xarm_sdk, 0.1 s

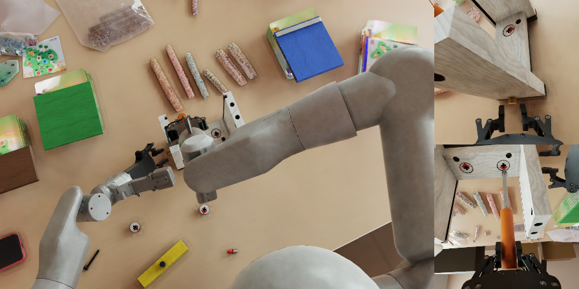R 459 32 211, 60 0 -80, -1 100 -1, 20. L 445 114 50, 41 -67 -61, -87 -8 -49, 22. Camera 130 64 1126, 27 -9 -96, -32 -95 0
right.set_servo_cartesian([459.1, 32.2, 210.7, -179.6, 36.6, -179.1])
right.set_gripper_position(237)
left.set_servo_cartesian([445.4, 113.6, 50.5, -141.1, -38.1, -111.0])
left.set_gripper_position(263)

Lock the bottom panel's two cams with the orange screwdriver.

right.set_servo_cartesian([434.9, 16.0, 210.2, -181.1, 30.1, -184.1])
right.set_gripper_position(0)
left.set_servo_cartesian([441.6, 136.9, 71.2, -142.2, -40.8, -104.7])
left.set_gripper_position(264)
